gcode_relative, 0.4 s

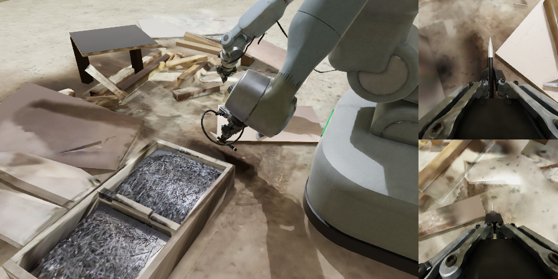R 584 -426 49, 33 -41 -85, -78 -62 -1, 1. L 375 12 52, 48 -22 -85, -40 -92 0, 9. Camera -32 881 748, 38 -71 -59, -89 -46 -1

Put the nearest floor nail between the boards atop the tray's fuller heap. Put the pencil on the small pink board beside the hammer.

T1 G91 G1 X-14.0 Y31.7 Z29.5 A0.1 B0.5 C7.4 S0.0
T2 G91 G1 X9.9 Y-51.1 Z4.2 A0.2 B-0.1 C-11.5 S0.0
